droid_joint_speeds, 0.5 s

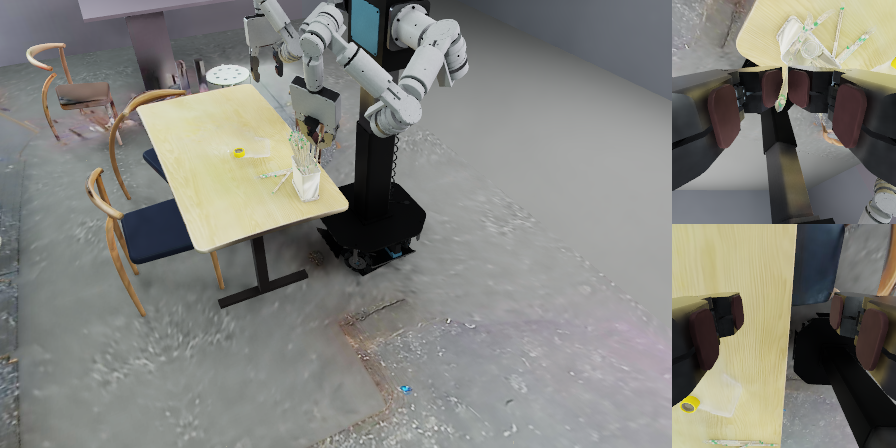R joints 152 -109 -63 -99 121 -142 -143, 353 -433 169, -1 0 -100, -100 -2 1, 101. L joints -154 -59 122 -91 -89 123 -89, 451 362 284, -19 -34 -92, 57 -80 18, 15. Camera 1020 1642 1186, -33 -66 -67, -90 44 0

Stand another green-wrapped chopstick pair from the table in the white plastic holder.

[0.00, 0.00, 0.00, 0.00, 0.00, 0.00, 0.00, 0.00, 0.27, -0.02, 0.00, -0.20, 0.15, -0.13, -0.02, 0.86]
